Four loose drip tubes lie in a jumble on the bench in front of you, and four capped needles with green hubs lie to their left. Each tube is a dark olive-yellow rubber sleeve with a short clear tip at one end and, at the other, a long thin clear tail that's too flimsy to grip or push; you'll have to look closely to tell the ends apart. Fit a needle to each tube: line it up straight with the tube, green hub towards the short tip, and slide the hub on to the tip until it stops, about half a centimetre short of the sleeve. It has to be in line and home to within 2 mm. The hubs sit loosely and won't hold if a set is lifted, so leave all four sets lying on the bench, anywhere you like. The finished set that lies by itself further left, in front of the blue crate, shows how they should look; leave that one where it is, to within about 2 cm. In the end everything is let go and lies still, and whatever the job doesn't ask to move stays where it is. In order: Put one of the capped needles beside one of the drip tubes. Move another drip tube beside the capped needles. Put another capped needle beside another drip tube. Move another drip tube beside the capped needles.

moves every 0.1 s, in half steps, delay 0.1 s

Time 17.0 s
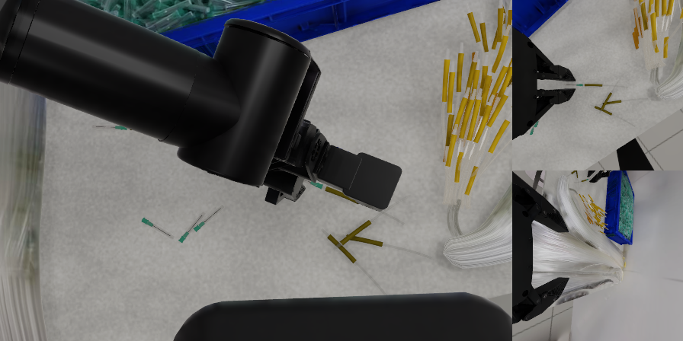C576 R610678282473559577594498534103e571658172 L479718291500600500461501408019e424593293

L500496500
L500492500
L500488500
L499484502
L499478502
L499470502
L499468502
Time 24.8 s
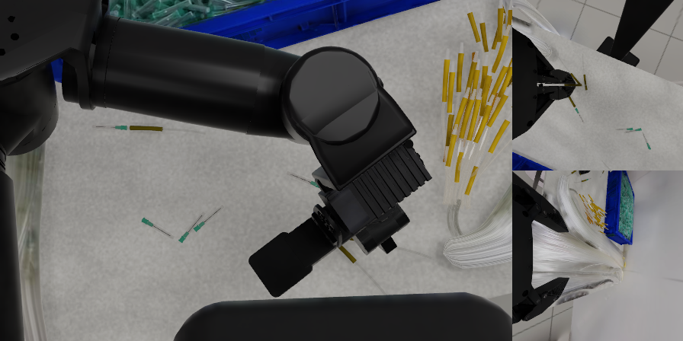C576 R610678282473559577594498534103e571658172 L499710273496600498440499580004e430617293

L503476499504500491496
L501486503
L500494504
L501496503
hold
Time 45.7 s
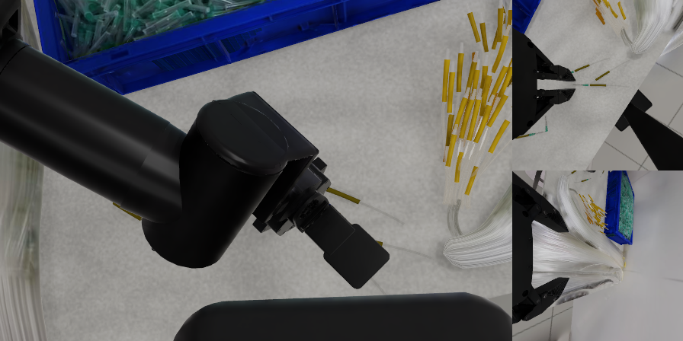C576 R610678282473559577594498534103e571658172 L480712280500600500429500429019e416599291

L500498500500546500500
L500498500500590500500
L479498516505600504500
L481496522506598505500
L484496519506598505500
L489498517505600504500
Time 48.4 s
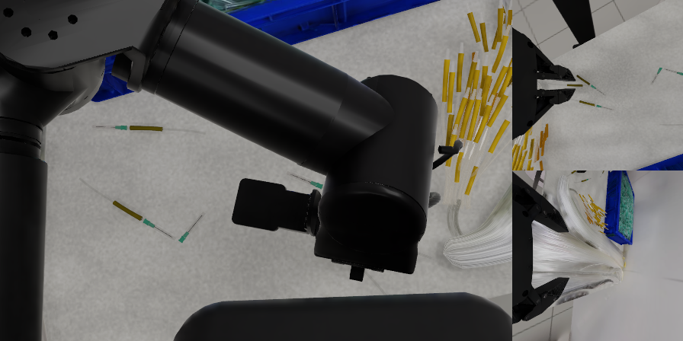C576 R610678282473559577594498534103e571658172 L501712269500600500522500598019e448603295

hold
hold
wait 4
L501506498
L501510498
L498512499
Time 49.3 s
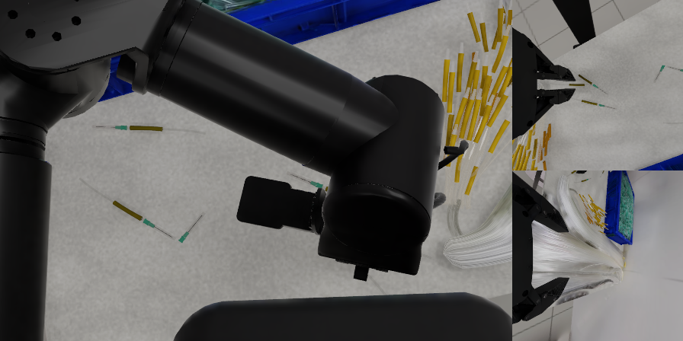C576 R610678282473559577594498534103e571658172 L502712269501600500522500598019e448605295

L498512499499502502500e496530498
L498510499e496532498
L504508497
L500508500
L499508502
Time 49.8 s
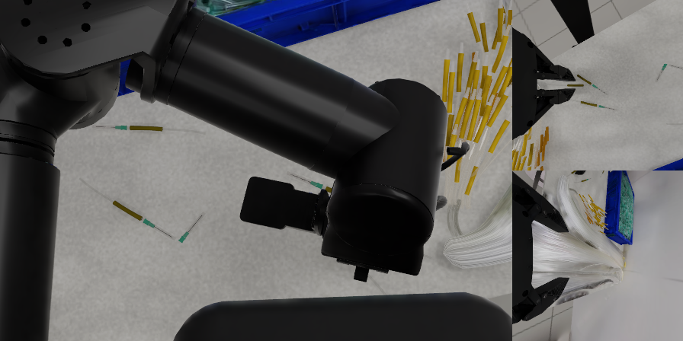C576 R610678282473559577594498534103e571658172 L502715269500600499523501597019e448609294

L499510502
L499512502
L498512499
L498510499e496518498
L500508500e495520497
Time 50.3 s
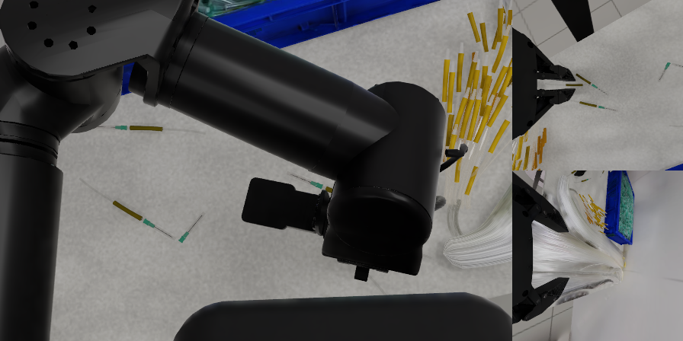C576 R610678282473559577594498534103e571658172 L502717269499600499523501597019e448611294

L500508500
L499506502500498500481
L499502502502498501481
L499500502502500501488
hold
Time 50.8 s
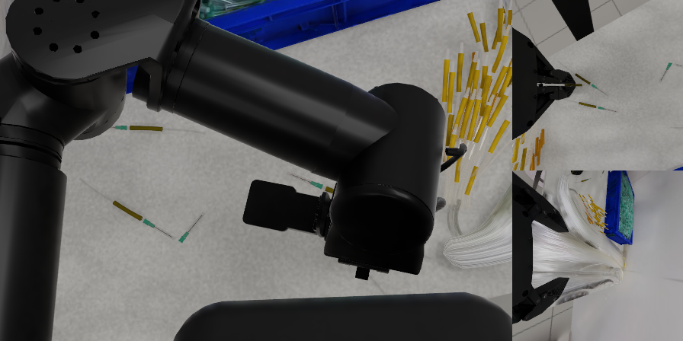C576 R610678282473559577594498534103e571658172 L502718269499600500523501597004e448613294

hold
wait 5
L499494502
L500486500
L500476500
L503472504
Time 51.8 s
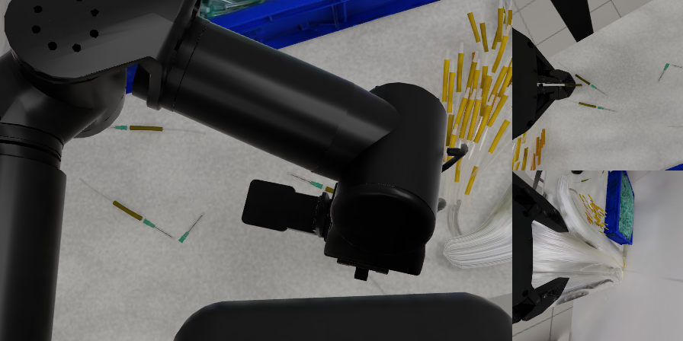C576 R610678282473559577594498534103e571658172 L501716268499600499523501597004e448611294

L503470504
L503468504
L503470504
L502470505
L501470503
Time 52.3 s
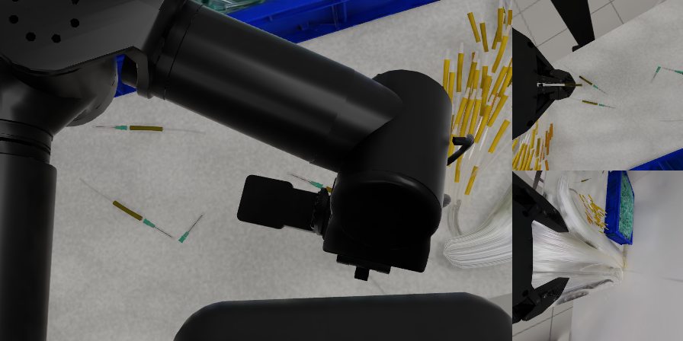C576 R610678282473559577594498534103e571658172 L502708269499600499523501597004e448606295

L503468504
L503468504
L502472505
L500484504501456498496
L501494503501412498496
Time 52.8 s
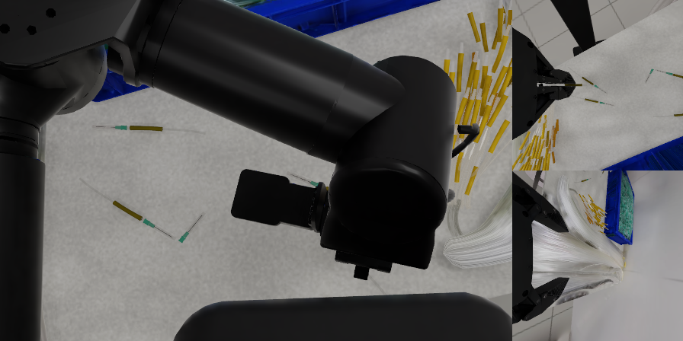C576 R610678282473559577594498534103e571658172 L503702267500600498511502599004e444602295

L491502518504396502496
L489502513503396504496
L489502504499398502496e419544494
L490504497498400499496e417562488
L493504488495398497496
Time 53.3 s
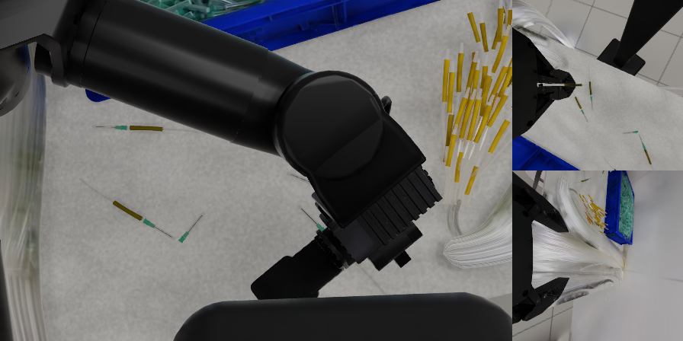C576 R610678282473559577594498534103e571658172 L502702271500600502424499565004e431604294

L495502487496398498496
L495500487496442500496
L497502483496488500496
hold
hold
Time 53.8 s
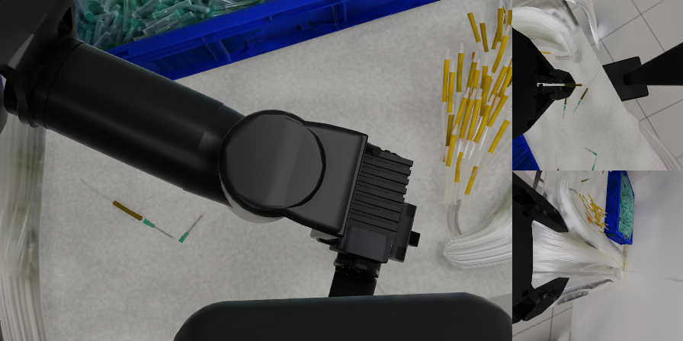C576 R610678282473559577594498534103e571658172 L502702270500600501404500526004e422613292

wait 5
L499500497498498499496e498498499
L495500493496496500496e494496499
L487504489491494500496e489490499
L481506489489488499496e483484498
L476508486487484500496e479478497
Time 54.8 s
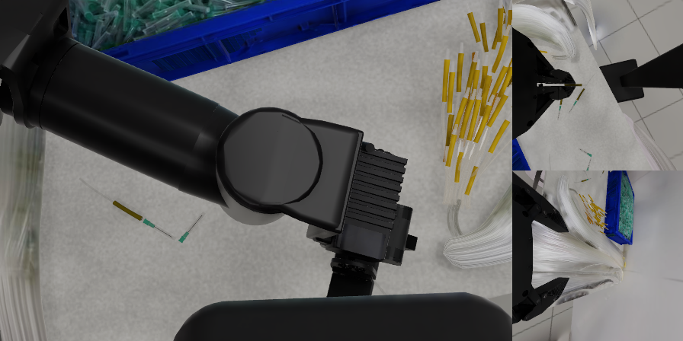C576 R610678282473559577594498534103e571658172 L500703266501600494402502521004e420611292

L473506482482480500496e477474498
L472506484480476499496e471468495
L471504486480470499496e468464493
L469502490480464499496e465462490
L471500495481458498496e460460487
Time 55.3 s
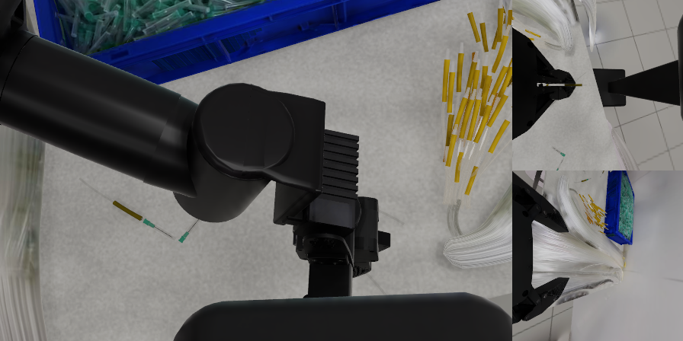C576 R610678282473559577594498534103e571658172 L494704260506597475400506496004e413604290

L472498502481452498496e457458484
L473496509483446498496e456456481
L474496521486442497496e454456476
L474496530488438497496e453456473
L471496541492434498496e453458468
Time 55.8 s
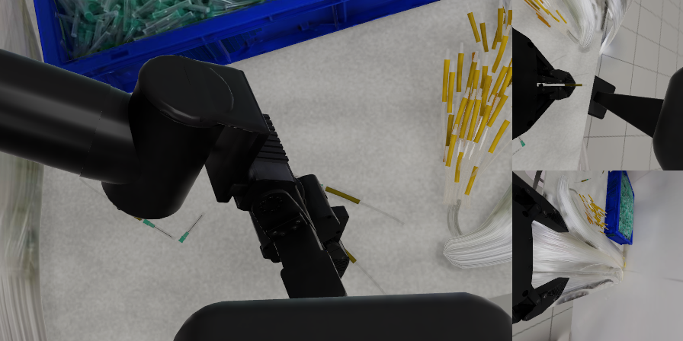C576 R610678282473559577594498534103e571658172 L489703260526591467415505447004e403594285

L464496551495430502496e452460466
L458498560496428503496e452462461
L450500562501428503496e452466457
L437502561502428505496e453468455
L429502555500428509496e456472454
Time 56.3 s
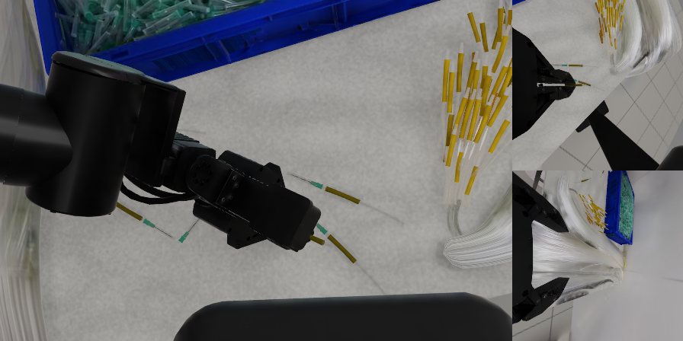C576 R610678282473559577594498534103e571658172 L478704273540591486465501406004e391586276

L420502550501430512496e456478452
L416502539503432512496e457482450
L412502526502436514496e462486450
L412502511499440515496e464490451
L416502499497444516496e465494452
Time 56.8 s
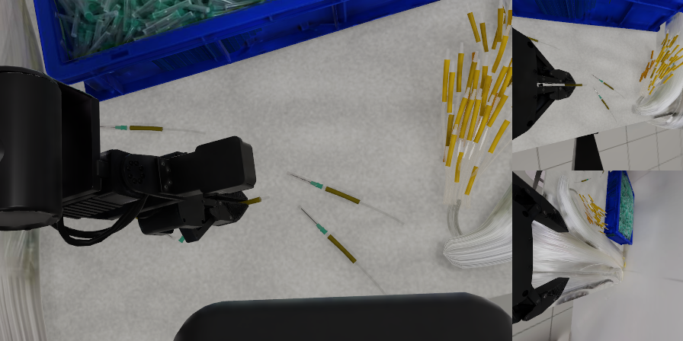C576 R610678282473559577594498534103e571658172 L456706281529595508526500403004e382582264

L421500484495448515496e469498454
L428498474495454515496e473500456
L437498465492460516496e475504459
L446496460490464515496e478508463
L456494458491470514496e481508466
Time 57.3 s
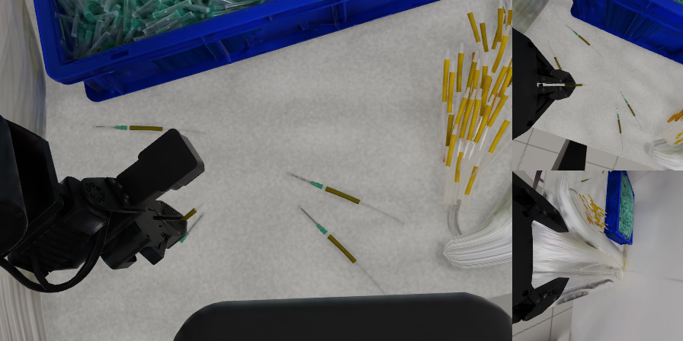C576 R610678282473559577594498534103e571658172 L438706272510599508562500422004e375582254

L466494459491474509496e484506470
L474494461491478509496e486506473
L478494467492484507496e488508479
L486494473493488505496e491508482
L491494482496490505496e494506486
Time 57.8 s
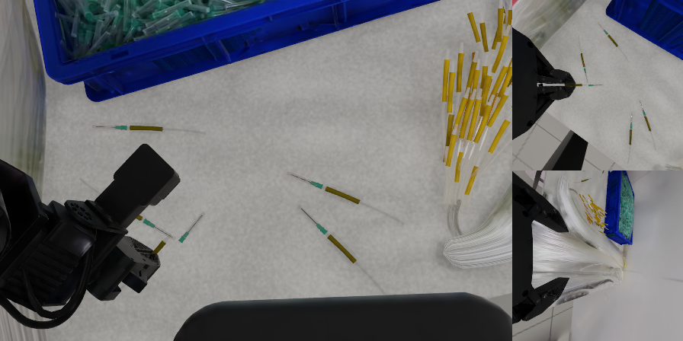C576 R610678282473559577594498534103e571658172 L431705261501600501575500434004e372584249

L498496490e495502491
L499498497e498500495
hold
hold
hold
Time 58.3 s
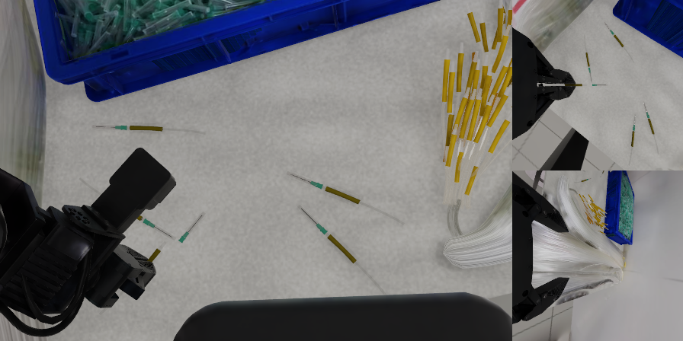C576 R610678282473559577594498534103e571658172 L431704260500600500576500435004e371585248

hold
L500512500
L500524500
L499530497
L499528497
L500524496
L500522496
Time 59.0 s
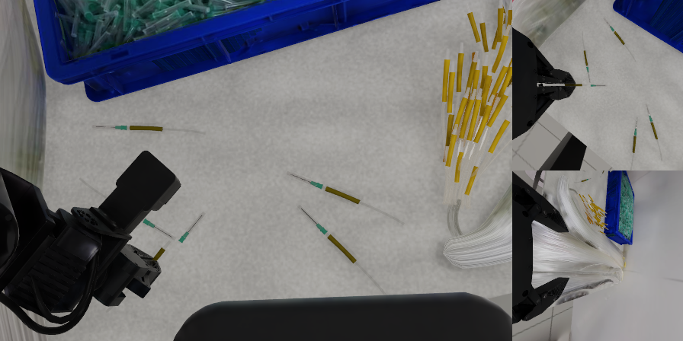C576 R610678282473559577594498534103e571658172 L431710261500600501576500435004e372588250

L499520497
L499518497
L499516497
L499516497
L500514500
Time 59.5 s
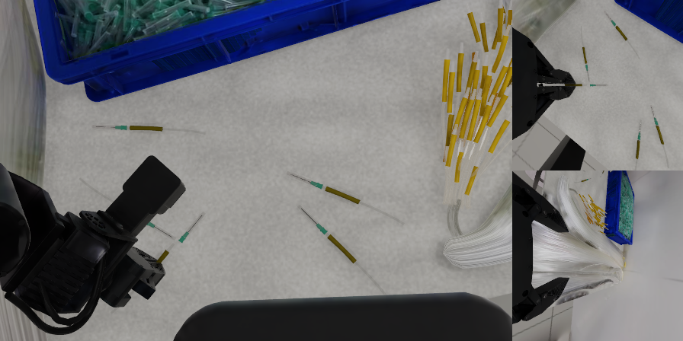C576 R610678282473559577594498534103e571658172 L430714260500600500576500435004e372590253

L500512500
L500510500
L500510500
L502510501
L503508504
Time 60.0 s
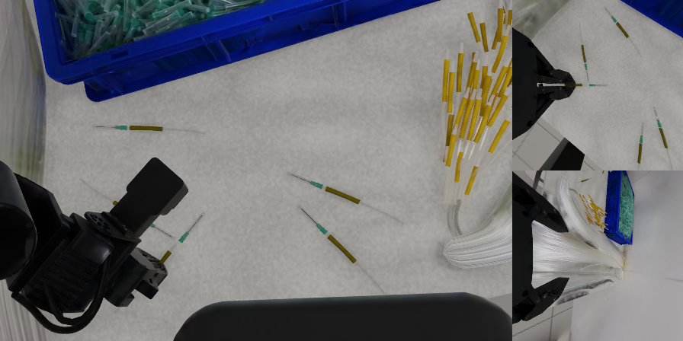C576 R610678282473559577594498534103e571658172 L431716260500600500576500435004e373591255

L503508504
L503506504
L503502504
L505500507
L507502508
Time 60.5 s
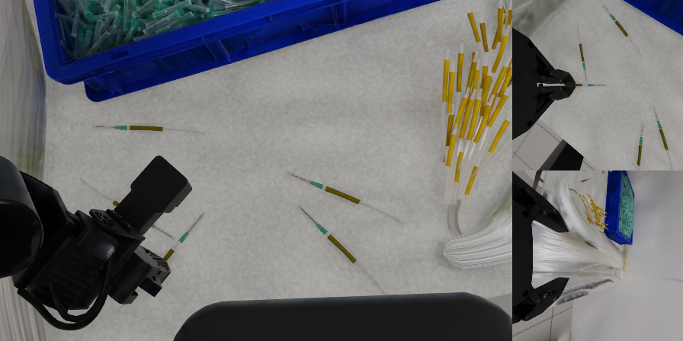C576 R610678282473559577594498534103e571658172 L431717261500600500576500435004e374591257

L505502504
L503502504
L504500506
L504500506
L503502504
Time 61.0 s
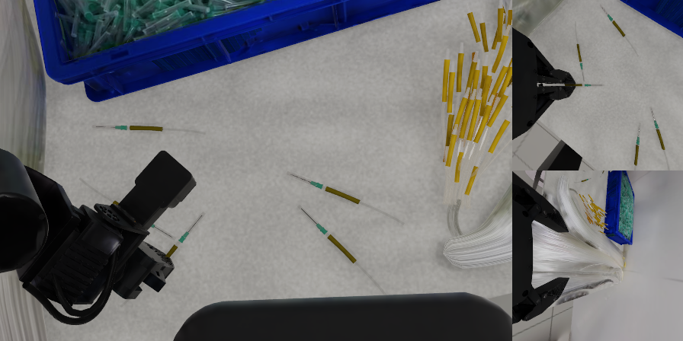C576 R610678282473559577594498534103e571658172 L432718262500600500576500435004e375591259

hold
hold
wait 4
L500500500502500501516
L500500500502500501516
L501498498500500500513
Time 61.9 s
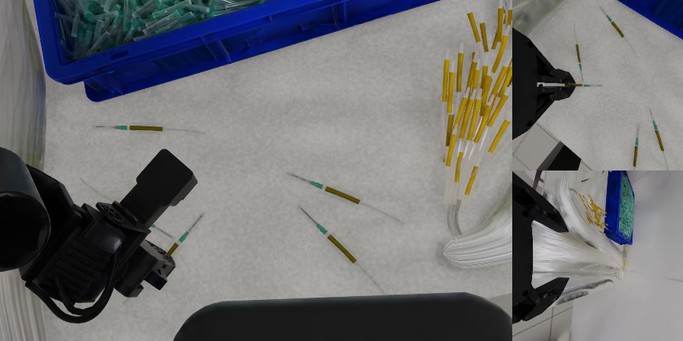C576 R610678282473559577594498534103e571658172 L432718263500600501576501435010e376591259

L501498498500500500506
hold
hold
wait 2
L500496500
L500494500
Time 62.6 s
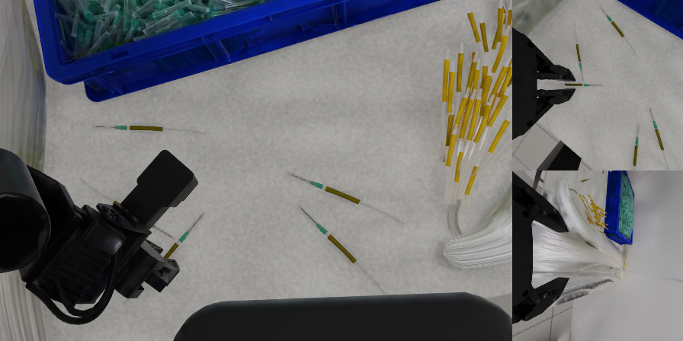C576 R610678282473559577594498534103e571658172 L433717263500600501576501435019e376591259

L500490500
L500488500
L500480500
L499472502
L500476504
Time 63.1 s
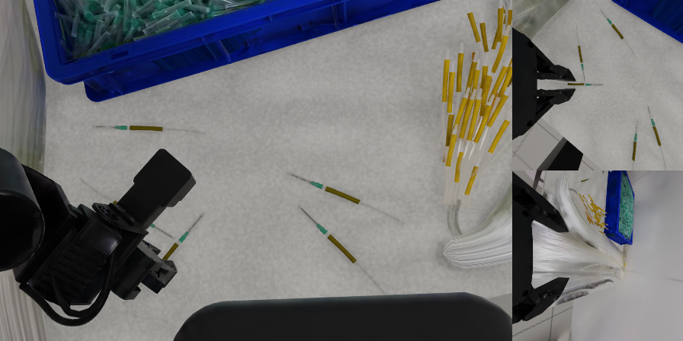C576 R610678282473559577594498534103e571658172 L433713262500600500576500435019e375589257

L499488506
hold
hold
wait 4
L505494504499504497500e505490504
L511480519500512496500e515466514
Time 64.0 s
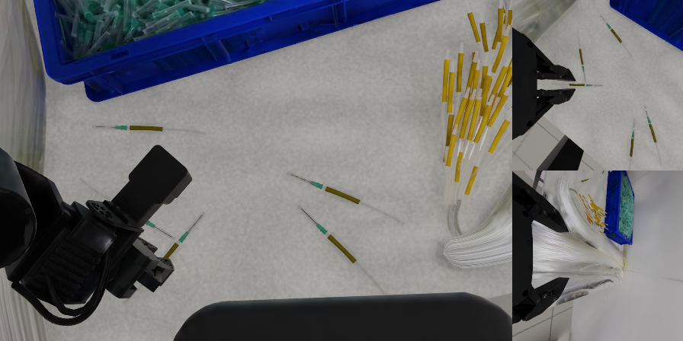C576 R610678282473559577594498534103e571658172 L433712263500600500576500435019e375587256

L513460537504522495500e528436520
L509442546506530496500e540410517
L497430547504534500500e550392507
L484426543505532504500e556386494
L474430536505526509500e555394482
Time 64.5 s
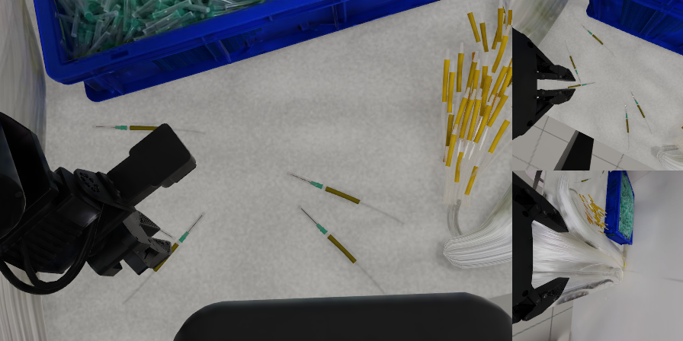C576 R610678282473559577594498534103e571658172 L435698270505600499557497418019e383568258

L472440526502520510500e547416476
L478460518503512508500e530446479
L488482510503504504500e514476489
L496496503
hold
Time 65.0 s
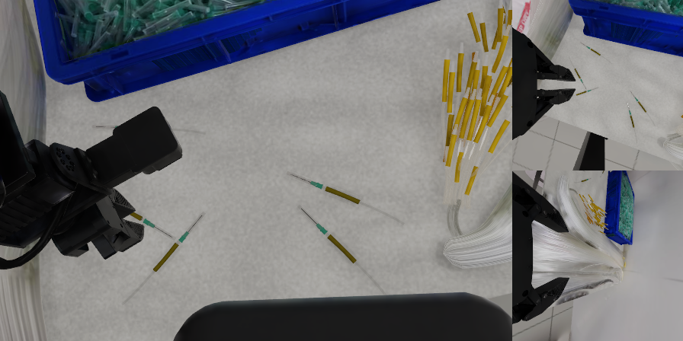C576 R610678282473559577594498534103e571658172 L431690273500600500550500413019e391554255

hold
hold
hold
hold
hold
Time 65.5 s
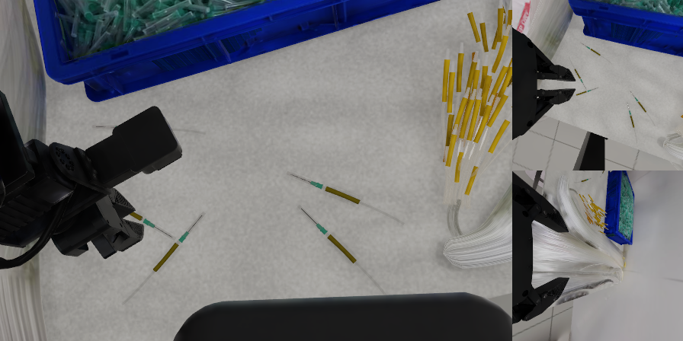C576 R610678282473559577594498534103e571658172 L431690273500600500549500413019e391554255

hold
hold
hold
hold
hold
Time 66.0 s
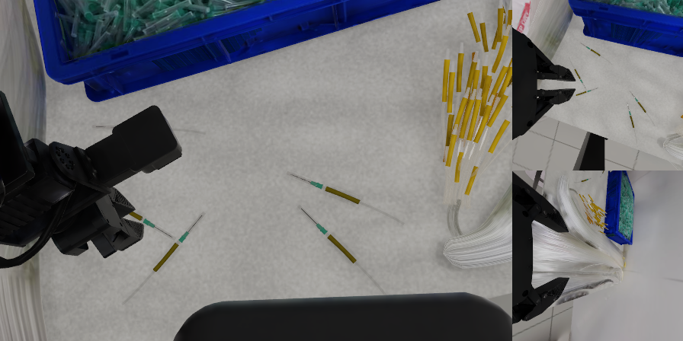C576 R610678282473559577594498534103e571658172 L431690273500600500549500413019e391554255

hold
hold
